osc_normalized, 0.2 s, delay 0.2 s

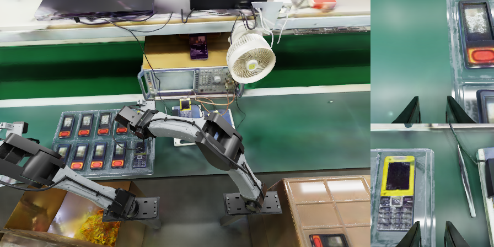R 329 155 100, 65 1 -76, 1 -100 -1, 23. L 266 643 84, 67 3 -74, 1 -100 -3, 25. Camera -129 16 842, 51 -1 -86, -4 -100 -2

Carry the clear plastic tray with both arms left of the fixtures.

[0.001, 0.001, -0.002, 0.000, 0.000, 0.000, 0.52, -0.002, 0.002, 0.001, -0.003, -0.002, 0.003, 0.49]
